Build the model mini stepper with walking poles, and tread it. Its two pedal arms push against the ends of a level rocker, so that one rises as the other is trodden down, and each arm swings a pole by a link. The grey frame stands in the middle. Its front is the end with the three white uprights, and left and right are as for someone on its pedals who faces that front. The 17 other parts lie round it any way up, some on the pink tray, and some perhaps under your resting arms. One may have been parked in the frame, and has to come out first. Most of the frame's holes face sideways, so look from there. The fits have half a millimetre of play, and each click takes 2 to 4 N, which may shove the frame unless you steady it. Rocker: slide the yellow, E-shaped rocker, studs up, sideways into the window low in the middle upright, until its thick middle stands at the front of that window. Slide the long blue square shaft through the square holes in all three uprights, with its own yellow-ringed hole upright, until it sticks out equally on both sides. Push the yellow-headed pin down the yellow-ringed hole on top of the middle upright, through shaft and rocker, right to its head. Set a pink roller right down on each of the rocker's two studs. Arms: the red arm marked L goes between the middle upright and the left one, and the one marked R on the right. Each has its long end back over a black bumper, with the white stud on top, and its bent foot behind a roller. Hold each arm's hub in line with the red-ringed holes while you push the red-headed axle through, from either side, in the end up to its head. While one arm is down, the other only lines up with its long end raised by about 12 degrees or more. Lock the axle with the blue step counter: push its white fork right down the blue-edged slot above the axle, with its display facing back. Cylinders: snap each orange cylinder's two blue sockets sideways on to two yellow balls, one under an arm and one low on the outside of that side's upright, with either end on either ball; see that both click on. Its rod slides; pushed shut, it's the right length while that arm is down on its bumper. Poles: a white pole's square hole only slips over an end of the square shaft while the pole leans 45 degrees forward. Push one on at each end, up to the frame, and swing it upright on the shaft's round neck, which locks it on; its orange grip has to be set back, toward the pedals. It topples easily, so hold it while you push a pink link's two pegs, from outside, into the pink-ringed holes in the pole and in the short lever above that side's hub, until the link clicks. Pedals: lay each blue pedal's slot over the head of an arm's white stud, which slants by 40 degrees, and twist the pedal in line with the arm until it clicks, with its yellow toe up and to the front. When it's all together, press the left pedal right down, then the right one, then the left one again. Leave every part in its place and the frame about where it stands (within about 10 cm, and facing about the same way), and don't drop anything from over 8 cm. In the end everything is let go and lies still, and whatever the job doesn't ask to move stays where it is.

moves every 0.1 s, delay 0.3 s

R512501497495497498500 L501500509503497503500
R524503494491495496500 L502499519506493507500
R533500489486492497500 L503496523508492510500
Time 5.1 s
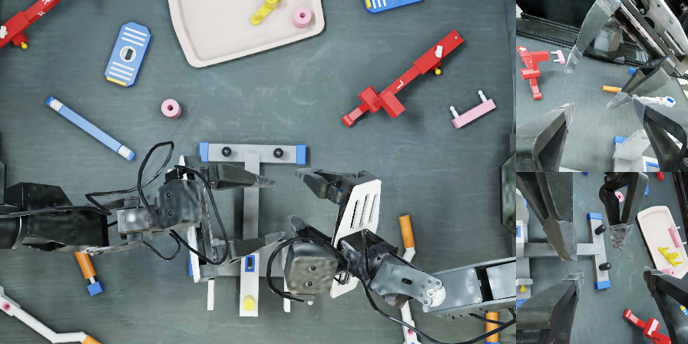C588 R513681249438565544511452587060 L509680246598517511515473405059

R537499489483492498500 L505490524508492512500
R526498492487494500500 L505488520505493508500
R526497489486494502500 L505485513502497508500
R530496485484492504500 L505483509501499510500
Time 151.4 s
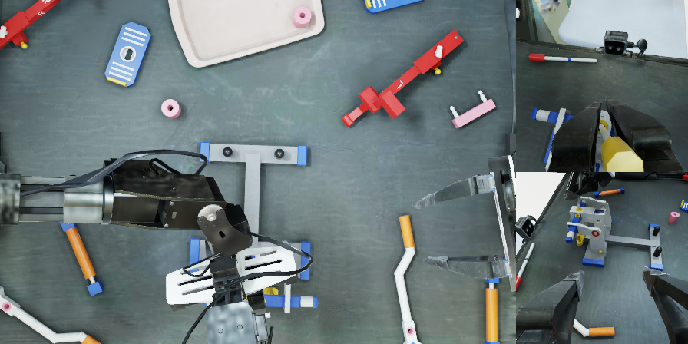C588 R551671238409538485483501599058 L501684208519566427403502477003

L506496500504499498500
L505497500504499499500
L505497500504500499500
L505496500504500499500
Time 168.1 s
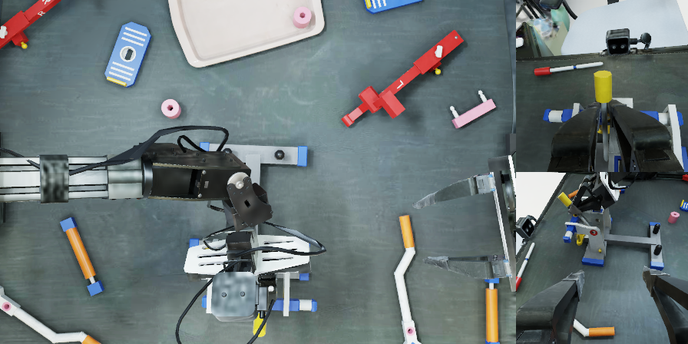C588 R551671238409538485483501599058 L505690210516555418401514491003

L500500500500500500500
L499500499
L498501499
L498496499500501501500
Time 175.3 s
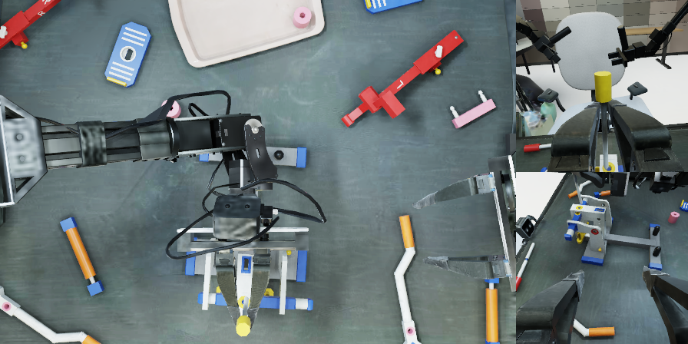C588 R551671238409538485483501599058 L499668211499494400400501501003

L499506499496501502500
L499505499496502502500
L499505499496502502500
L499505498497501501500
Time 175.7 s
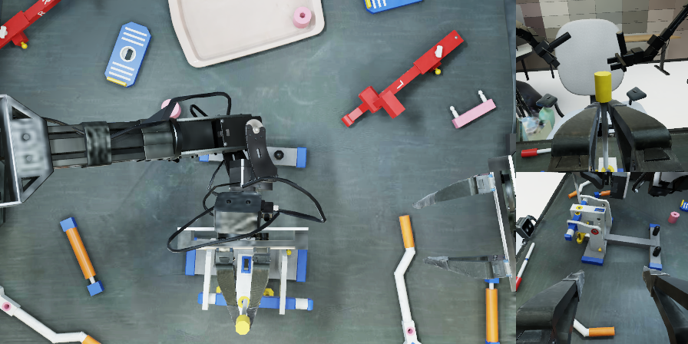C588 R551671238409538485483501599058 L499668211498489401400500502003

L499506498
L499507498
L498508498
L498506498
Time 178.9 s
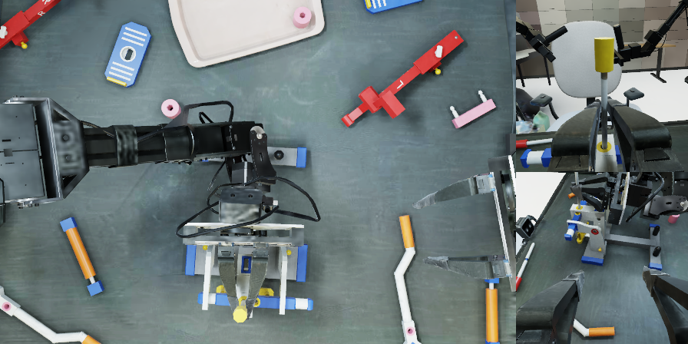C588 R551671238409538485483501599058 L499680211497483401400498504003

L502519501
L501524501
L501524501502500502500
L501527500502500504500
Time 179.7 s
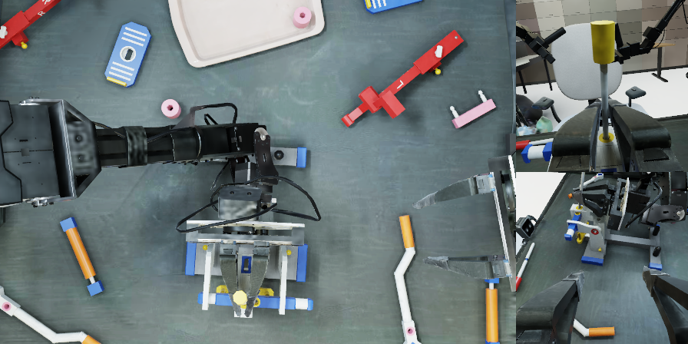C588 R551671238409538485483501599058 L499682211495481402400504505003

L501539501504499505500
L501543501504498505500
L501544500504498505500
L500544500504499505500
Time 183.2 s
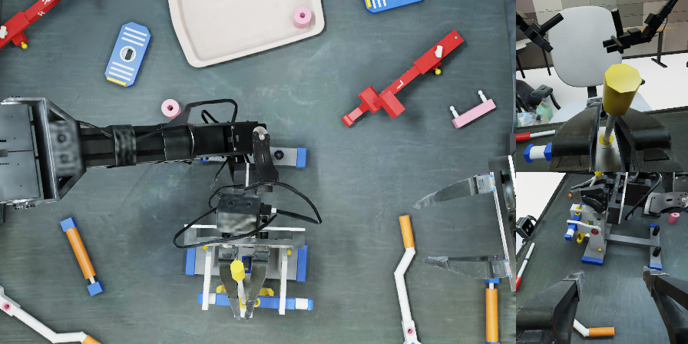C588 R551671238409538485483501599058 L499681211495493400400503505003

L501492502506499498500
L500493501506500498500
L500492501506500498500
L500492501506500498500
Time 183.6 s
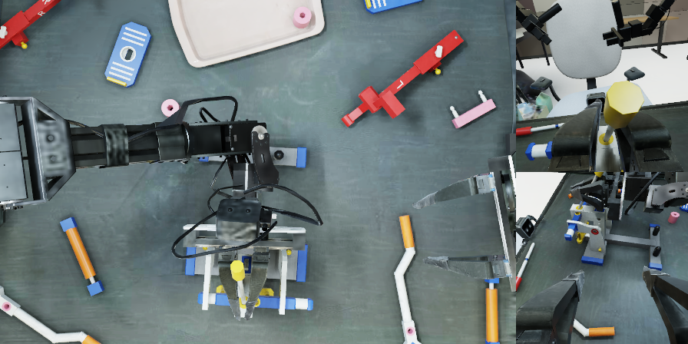C588 R551671238409538485483501599058 L499681211496500400400503504003

L501492502506499498500
L501492501506499498500
L501491500506499498500
L501492501506499498500
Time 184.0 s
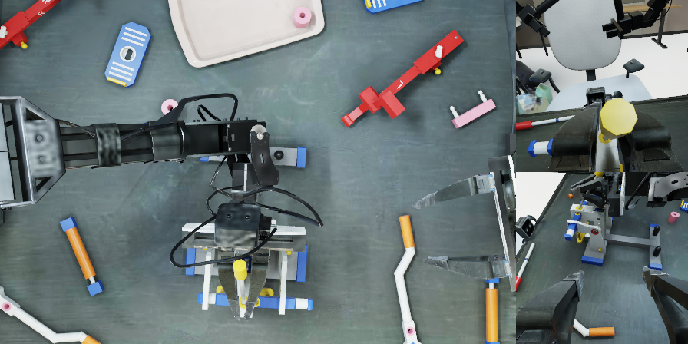C588 R551671238409538485483501599058 L499681211496507400400503504003

L500493500506500498500
L499493499506500498500
L500492499506500498500
L500492499506500498500
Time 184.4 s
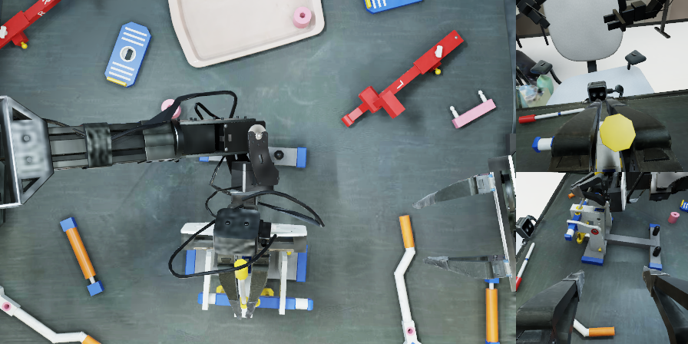C588 R551671238409538485483501599058 L499680211497514401400503503003

L500492500506500498500
L501492499506500498500
L501491499506499498500
L502491499506499498500
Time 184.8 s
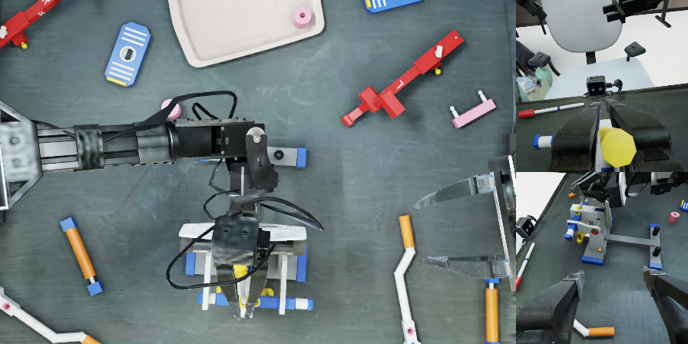C588 R551671238409538485483501599058 L499680211497521402400503504003

L501491499506500497500
L502492500506500497500
L502491500506500497500
L502490499506500497500
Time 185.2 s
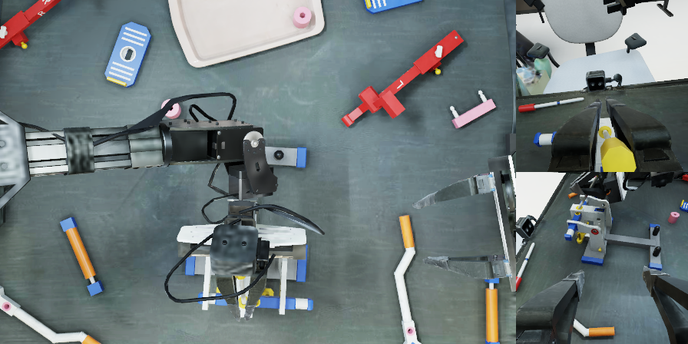C588 R551671238409538485483501599058 L499679211498528404400503503003

L503490499506500497500
L503489499506500497500
L503489500506499497500
L503489500506499497500
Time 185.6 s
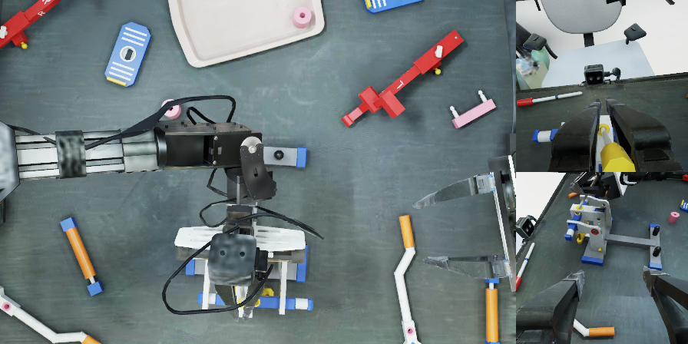C588 R551671238409538485483501599058 L498680211498535406400502503003

L504489500506499497500
L504490500506500497500
L504490499506500496500
L504489500506500496500
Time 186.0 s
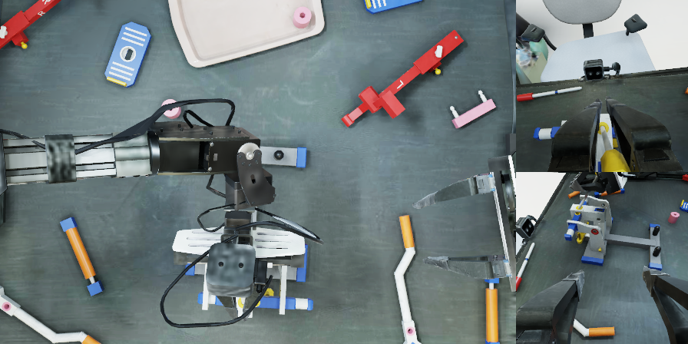C588 R551671238409538485483501599058 L498679211498541409400502503003

L504488500506499496500
L504489500506499497500
L504489500506499497500
L504489499506500496500
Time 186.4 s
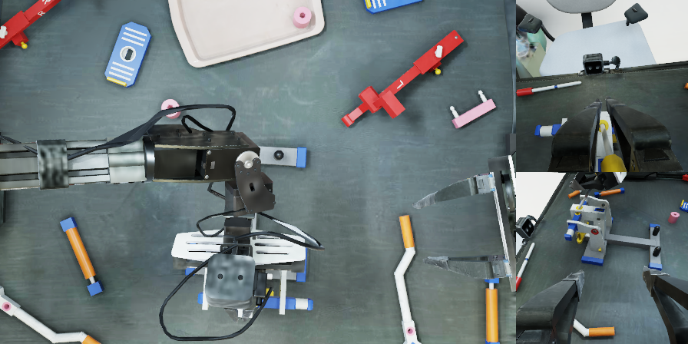C588 R551671238409538485483501599058 L498679211498548412400502503003

L504488499506500496500
L504489500506500497500
L504489499506500497500
L504489499506500496500
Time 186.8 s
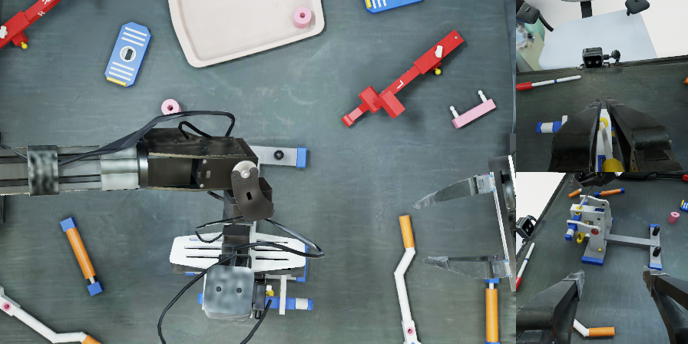C588 R551671238409538485483501599058 L498678211499554416400502503003

L504489499506499496500
L505488500506499496500
L505488500505499496500
L505489500505499496500
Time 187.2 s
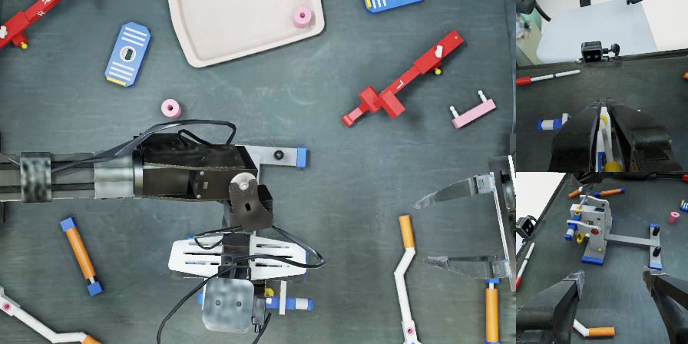C588 R551671238409538485483501599058 L498678211499560420400502503003

L505489500506499496500
L504489500506500497500
L504488499506500497500
L504489500506499497500
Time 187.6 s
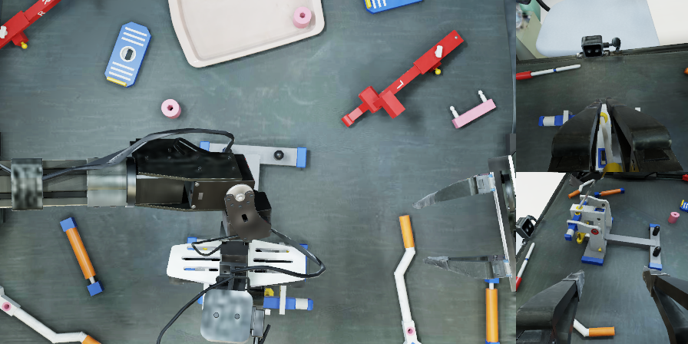C588 R551671238409538485483501599058 L498678211500566424400502503003

L504488500506499496500
L504488499506500496500
L505489500503500496500
L505489499501500497500
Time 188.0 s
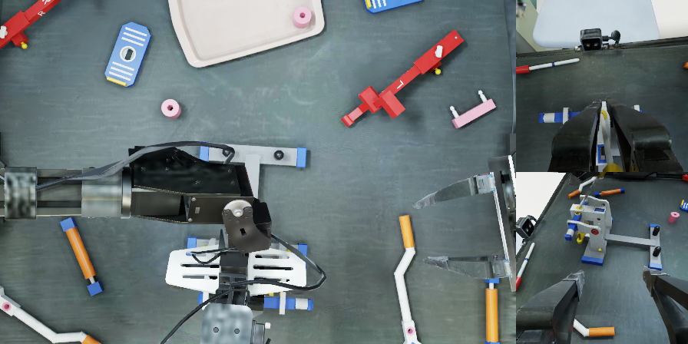C588 R551671238409538485483501599058 L498677211500571430400502503003

L505490500
L505490500500499497500
L505491500
L503492500
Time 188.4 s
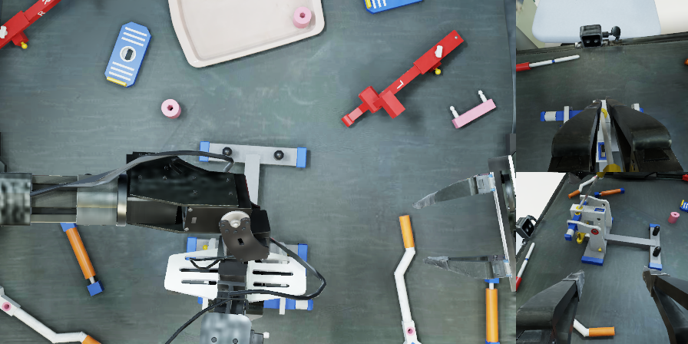C588 R551671238409538485483501599058 L498677211500574432400503503003

L502495500
L501497500
hold
hold
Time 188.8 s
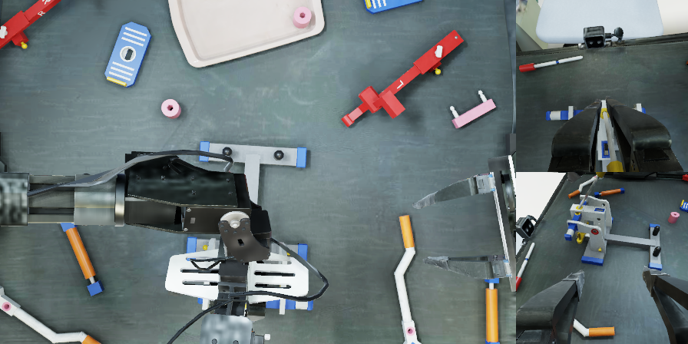C588 R551671238409538485483501599058 L499675211502574433400505503003

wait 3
L500499500502500500500
L500499500504500500500
L499499500506500499500
L499500500506500499500
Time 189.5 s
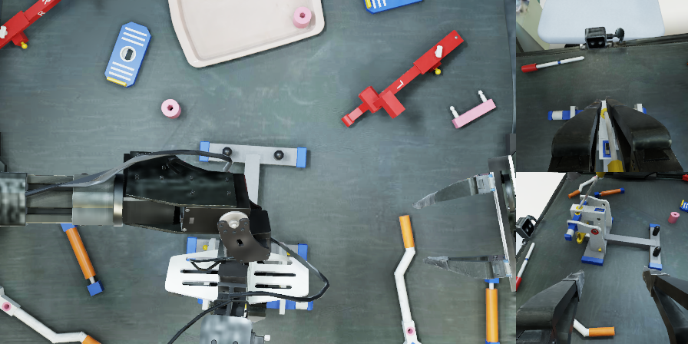C588 R551671238409538485483501599058 L499674211502574433400505502003

L500499500506500500500
L501500500507500500500
L500500500507500500500
L499501500507500500500
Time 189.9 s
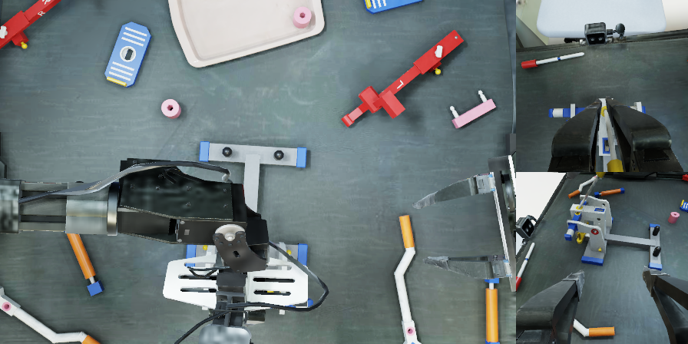C588 R551671238409538485483501599058 L499673211503578437400506502003

L499501501506500500500
L500499501506500499500
L500499501507500499500
L500500501507500500500
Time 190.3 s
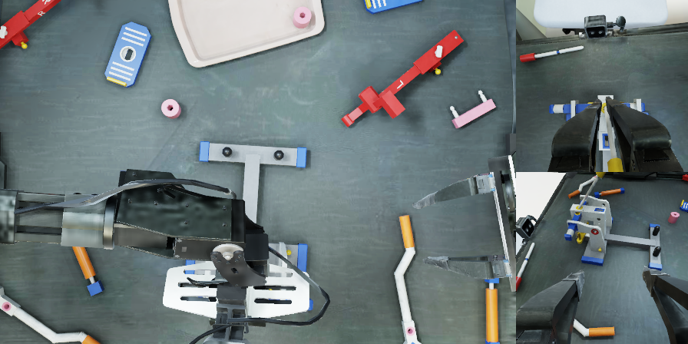C588 R551671238409538485483501599058 L499673211503582443400505502003

L500499501507500500500
L500500501506500500500
L500501501506500500500
L500500501506500499500
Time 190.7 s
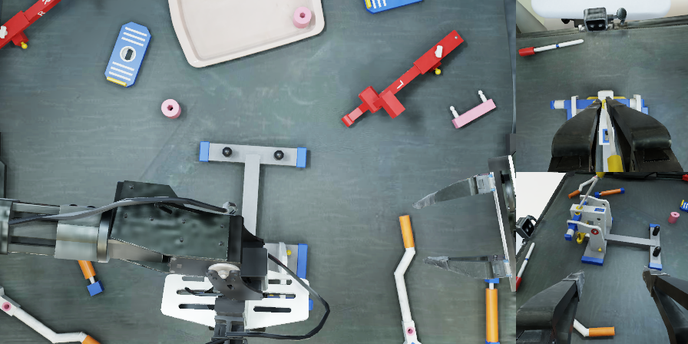C588 R551671238409538485483501599058 L499673211504586449400506502003

L500500501507500500500
L500499501507500500500
L500500502507500500500
L500500502507500500500
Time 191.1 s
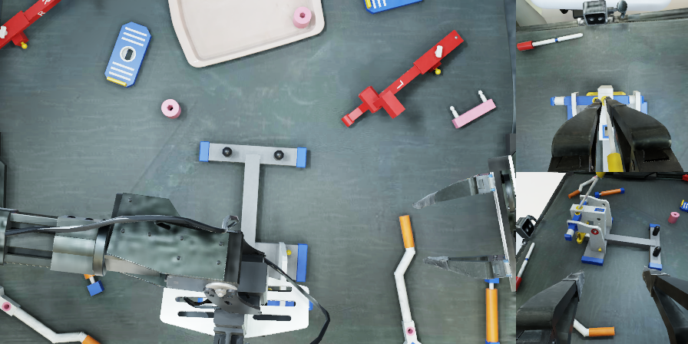C588 R551671238409538485483501599058 L499672211504589455400506502003

L500501502507499500500
L501501501507499500500
L501502501507500500500
L501502501507500500500
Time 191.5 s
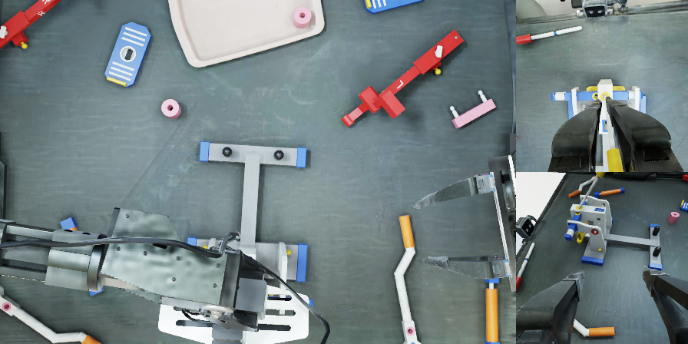C588 R551671238409538485483501599058 L499671211505592461400506502003

L500504502505500501500
L501504501
L501505502
L501506502
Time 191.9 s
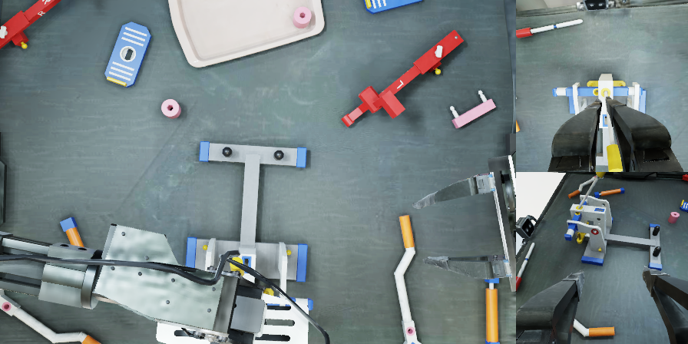C588 R551671238409538485483501599058 L499670211506594468400507502003

L501506502
L501506501
L501504501
L500503500
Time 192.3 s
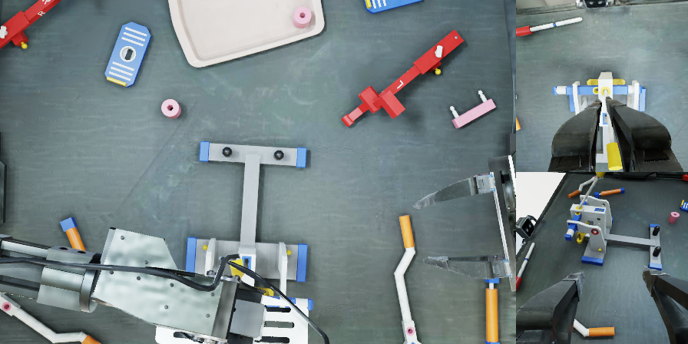C588 R551671238409538485483501599058 L499670211506595469400507502003

hold
hold
hold
hold
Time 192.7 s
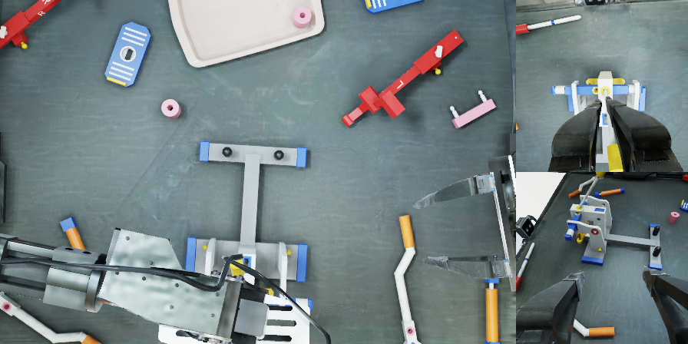C588 R551671238409538485483501599058 L499671211505595470400506502003

L500501499501500500500
hold
L499501498502500500500
hold
L500501498502500499500
L501500498502500499500
L501499499502500500500
